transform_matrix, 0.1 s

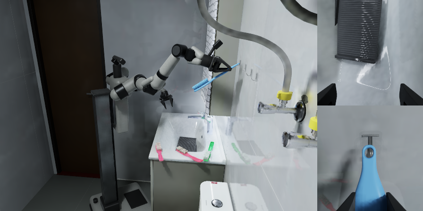R 342 -759 634, 78 -55 -29, -58 -82 -2, 25. L 465 22 160, 5 -55 -83, -76 52 -38, 54. Base. Camera -459 -1593 851, 43 84 -34, 89 -46 0
right matrix: 0.229 -0.576 0.785 0.342 -0.180 -0.817 -0.547 -0.759 0.957 -0.016 -0.290 0.634; gripper: 0.025
left matrix: -0.645 -0.763 0.047 0.465 -0.655 0.520 -0.549 0.022 0.394 -0.384 -0.835 0.160; gripper: 0.054
base: 0.000 0.000 0.000

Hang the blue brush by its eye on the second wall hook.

right matrix: 0.217 -0.575 0.789 0.345 -0.182 -0.818 -0.546 -0.764 0.959 -0.025 -0.282 0.622; gripper: 0.000
left matrix: -0.644 -0.763 0.049 0.465 -0.656 0.519 -0.548 0.022 0.393 -0.385 -0.835 0.160; gripper: 0.055
